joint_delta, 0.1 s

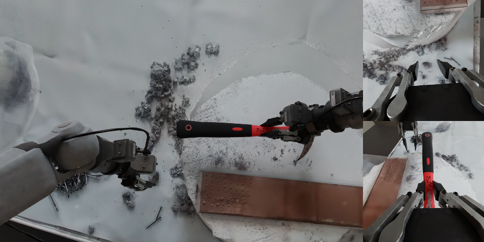R joints -19 57 -24 55 11 10 -75, 481 -100 164, -13 70 -70, 98 19 0, 20. L joints 43 -41 27 -92 -6 23 42, 346 131 72, 7 -45 -89, -99 -17 0, 48. Camera 148 19 1288, 27 6 -96, 21 -98 0

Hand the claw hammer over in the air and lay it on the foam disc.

R529490465401536583481480 L498466517550520492486499
